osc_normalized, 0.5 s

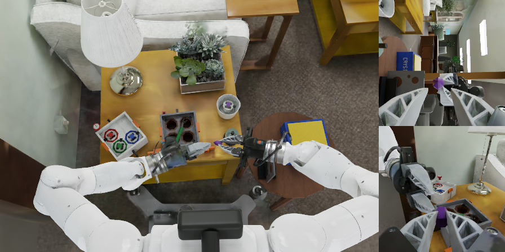R 370 -93 209, 28 93 -26, 96 -29 -1, 17. L 363 -35 211, 31 -95 0, -1 0 100, 30. Camera -11 26 1423, 35 0 -94, -4 -100 -1

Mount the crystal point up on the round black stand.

[0.000, 0.000, 0.000, 0.000, 0.000, 0.000, 0.79, 0.032, -0.109, -0.016, -0.037, -0.008, 0.010, 0.44]
